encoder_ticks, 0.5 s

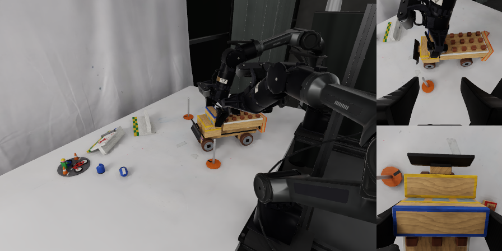R joints 47 115 -91 2 59 -5, 308 27 125, 16 18 -97, 76 -65 0, 95. L joints -43 39 -32 0 37 0, 161 134 233, 56 -52 -64, -70 -71 -4, 62. Camera -47 715 497, 50 -73 -47, -83 -56 0
2579,3355,1013,2074,2717,1992,95,1556,2497,1686,2048,2468,2053,62

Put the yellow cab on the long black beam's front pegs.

2583,3342,1015,2084,2715,1994,54,1556,2497,1686,2048,2468,2053,63
